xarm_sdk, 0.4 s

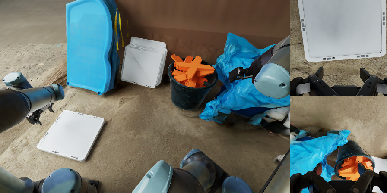R 375 -363 419, 47 1 -88, -1 100 0, 88. L 365 610 88, 2 2 -100, -96 28 -1, 88. Camera -126 4 853, 67 4 -74, 6 -100 0
right.set_servo_cartesian([374.6, -363.5, 418.8, 179.9, 28.2, -179.2])
right.set_gripper_position(850)
left.set_servo_cartesian([364.9, 609.6, 88.0, -179.3, 1.3, -106.4])
left.set_gripper_position(850)

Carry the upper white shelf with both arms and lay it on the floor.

left.set_servo_cartesian([349.4, 623.8, 64.5, -180.3, -0.2, -101.4])
